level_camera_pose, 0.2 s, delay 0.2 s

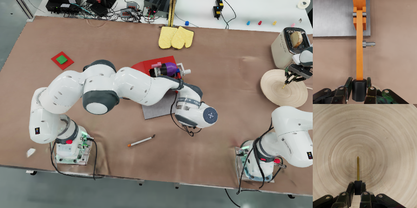R 885 1049 694, -5 99 -14, -76 5 65, 14. L 212 1065 397, -7 97 25, 97 1 23, 26. Camera 1110, 1 90 44, 100 -1 0
R721762423495599486424505565014 L553766349493597525597501523026

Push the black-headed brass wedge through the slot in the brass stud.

R720755422493599486423504564000 L553769349494597524597501522000
